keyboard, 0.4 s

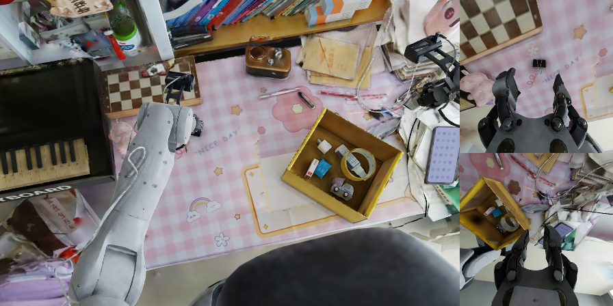R 448 790 365, -12 97 22, 90 0 44, 29. L -115 931 362, 6 93 37, 99 0 -15, 70. Camera 1032, 0 96 28, 100 0 0

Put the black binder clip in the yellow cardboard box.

L> d6 f24 w2 k1 x1
